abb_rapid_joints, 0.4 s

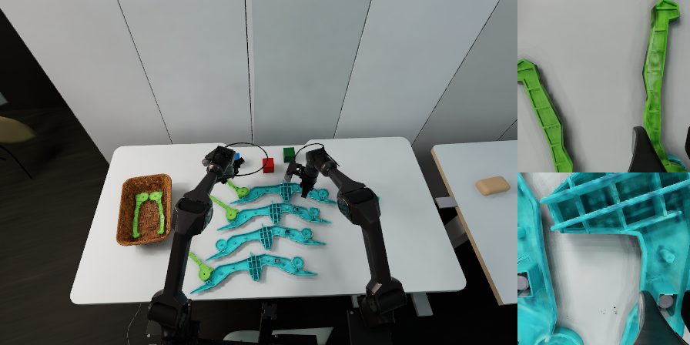R joints 13 141 -113 0 63 -52, 476 -167 32, 3 5 -100, 92 -39 1, 26. L joints -18 144 -124 7 63 -60, 520 155 71, 20 4 -98, 60 -80 8, 30. Camera -147 49 1095, 56 -2 -83, -6 -100 -2
T_ROB_R: MoveAbsJ [12.8,140.5,-113.4,0.0,63.2,-52.1], vmax, fine, tool0;
T_ROB_R: g_MoveTo 25.8;
T_ROB_L: MoveAbsJ [-18.4,143.6,-124.0,7.1,62.7,-60.0], vmax, fine, tool0;
T_ROB_L: g_MoveTo 30.4;

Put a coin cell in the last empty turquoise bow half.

T_ROB_R: MoveAbsJ [7.4,132.8,-104.1,0.6,60.8,-57.7], vmax, fine, tool0;
T_ROB_R: g_MoveTo 19.3;
T_ROB_L: MoveAbsJ [-10.3,133.5,-113.7,3.6,60.2,-44.8], vmax, fine, tool0;
T_ROB_L: g_MoveTo 31.5;
